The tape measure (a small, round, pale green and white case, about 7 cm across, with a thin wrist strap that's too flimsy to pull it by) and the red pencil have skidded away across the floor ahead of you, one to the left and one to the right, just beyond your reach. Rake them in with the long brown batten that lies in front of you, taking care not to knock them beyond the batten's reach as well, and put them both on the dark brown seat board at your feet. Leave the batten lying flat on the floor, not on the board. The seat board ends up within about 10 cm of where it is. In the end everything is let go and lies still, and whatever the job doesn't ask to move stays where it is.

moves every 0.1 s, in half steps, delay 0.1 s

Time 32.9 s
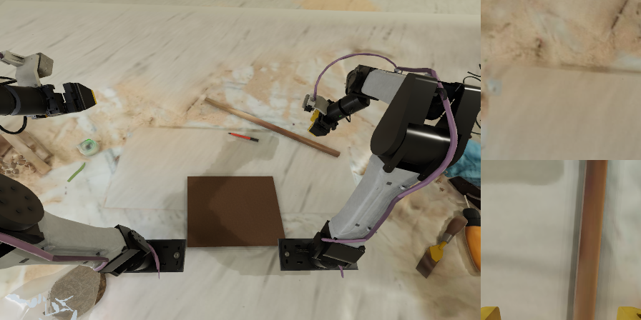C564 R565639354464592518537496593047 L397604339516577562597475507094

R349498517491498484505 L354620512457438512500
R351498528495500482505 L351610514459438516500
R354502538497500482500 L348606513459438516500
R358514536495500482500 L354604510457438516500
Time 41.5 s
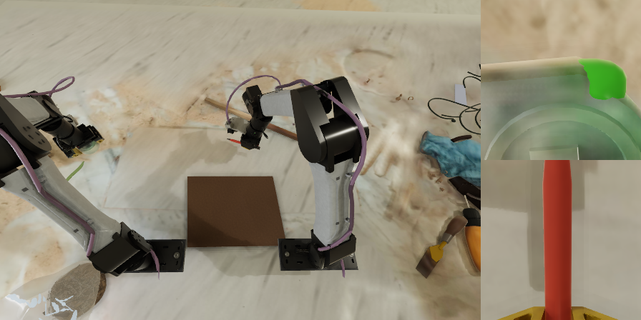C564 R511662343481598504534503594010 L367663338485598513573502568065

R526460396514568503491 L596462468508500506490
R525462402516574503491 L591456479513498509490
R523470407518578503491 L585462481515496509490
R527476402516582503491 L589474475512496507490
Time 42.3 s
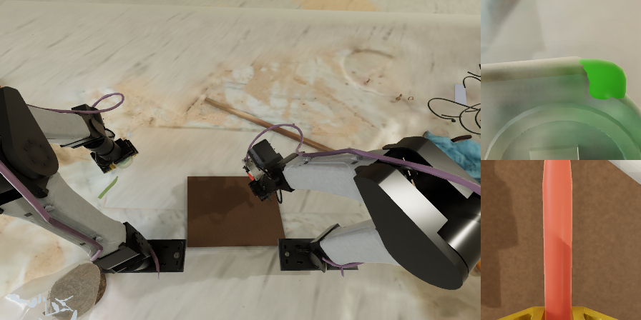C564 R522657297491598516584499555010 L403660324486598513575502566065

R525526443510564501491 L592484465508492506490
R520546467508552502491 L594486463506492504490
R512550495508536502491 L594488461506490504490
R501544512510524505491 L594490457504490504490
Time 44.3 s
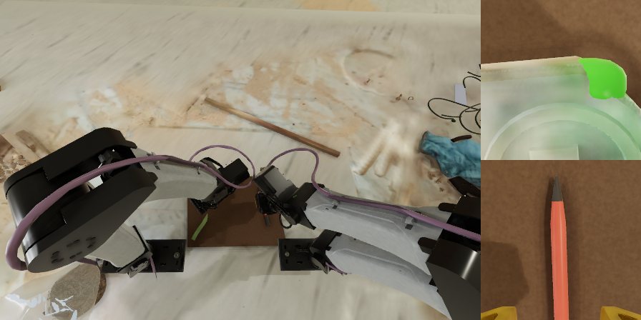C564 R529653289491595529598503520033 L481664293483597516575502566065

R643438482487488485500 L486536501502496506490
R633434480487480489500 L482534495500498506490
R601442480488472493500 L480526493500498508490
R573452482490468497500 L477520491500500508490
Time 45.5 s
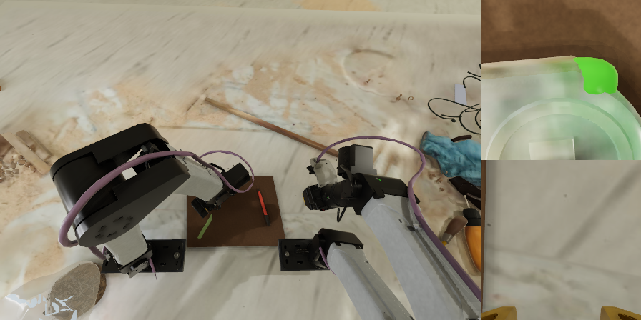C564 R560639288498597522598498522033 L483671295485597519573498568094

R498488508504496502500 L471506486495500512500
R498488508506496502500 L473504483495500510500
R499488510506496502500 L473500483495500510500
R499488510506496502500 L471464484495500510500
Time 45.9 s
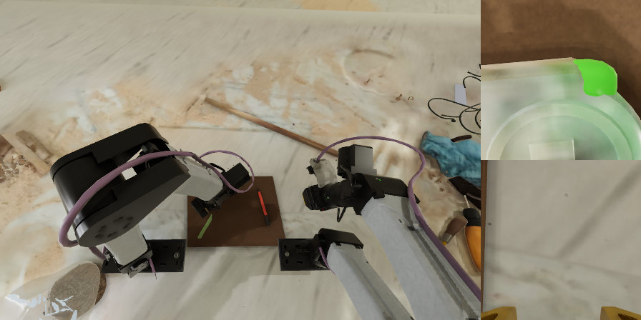C564 R560639288497598522597498522033 L483671295485597519573498568094

R498488508 L469428484495500510500
R498488508 L449402489495500510500
R498488508 L431396492495500510500
R498488508 L407418489491502515500
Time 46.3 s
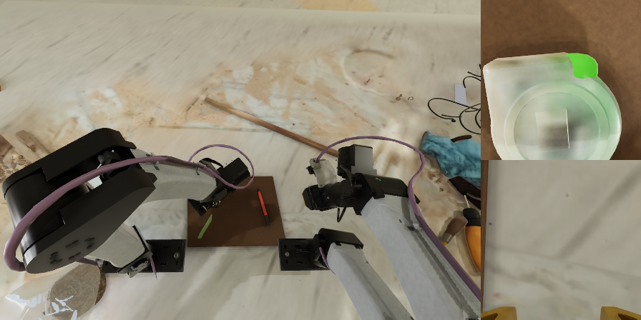C564 R560639288497598522597498523033 L482660296488597521573494569094

R498490508 L393440484487504519500
R498488508 L414472475485506521500
R498488508 L436494468485508519500
R498488508 L458508466485508517500
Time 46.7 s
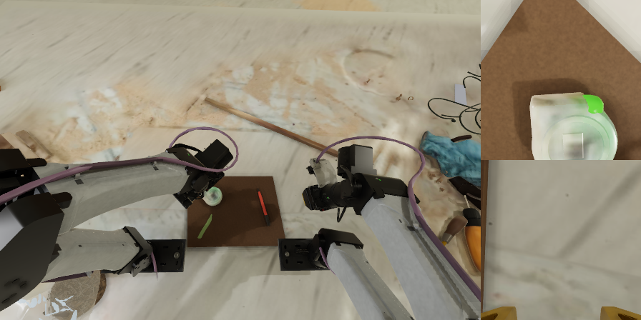C564 R560639288497598522597498523033 L473650299487597522571494570094

R498488508 L466508470489506515500
R498488508 L471506476491506513500
R500490508 L473506478491504511500
R500494506 L473506478493504510500
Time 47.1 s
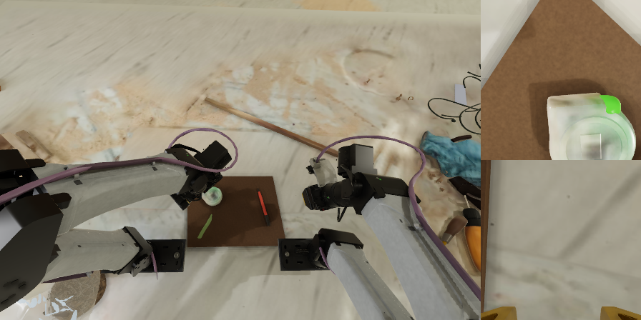C564 R559638288496597522597498523033 L472650297485597520572497569094

L473504478493504510500
L473504478493502510500
L475504479493502510500
L475504479493502510500
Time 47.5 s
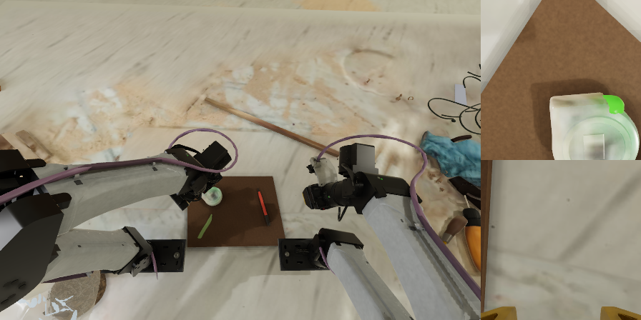C564 R559638288496597523597498524033 L471650297485597520572497569094

L475504479493502510500
L475504479493502510500
L475504479493502510500
L477502481492502508500
L483500487496502506500
L492498494
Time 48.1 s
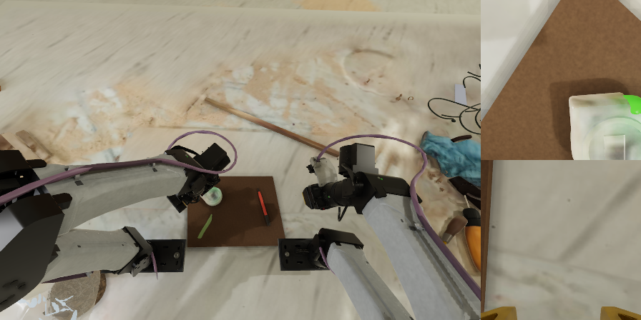C564 R559638288496597523597498524033 L469651295482597517573501568094

L494498498
L496500500
hold
hold
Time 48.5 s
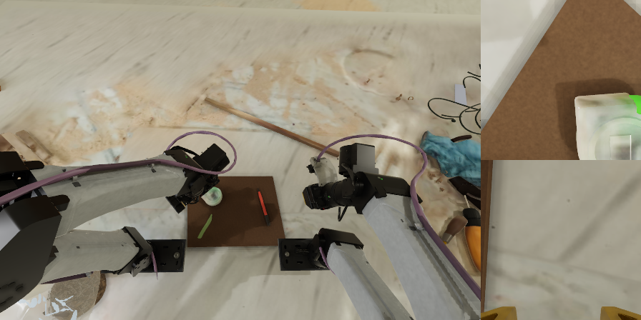C564 R559637288496597523597498524033 L469651295481597517573502568094

hold
hold
hold
hold
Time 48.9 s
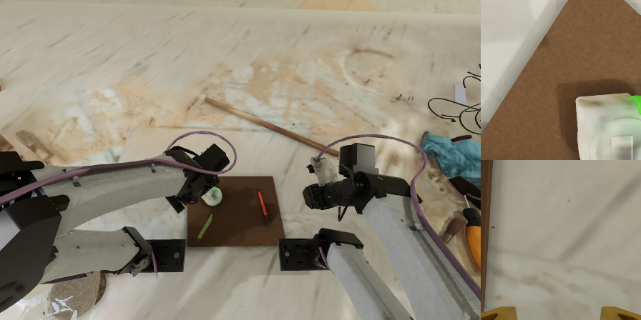C564 R559637288496597523597498524033 L469651294481597517573502568094

hold
hold
hold
hold
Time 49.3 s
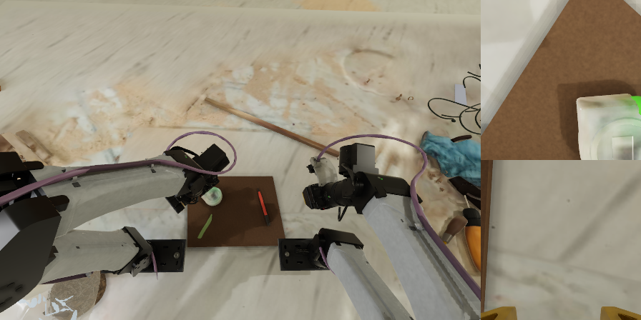C564 R559637288496597523597498524033 L468651294481597517573502568094

hold
hold
hold
hold
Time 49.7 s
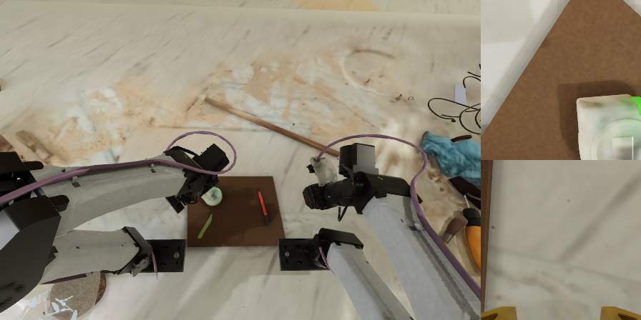C564 R559637288496597523597498524034 L468651295481597517573502568094

done
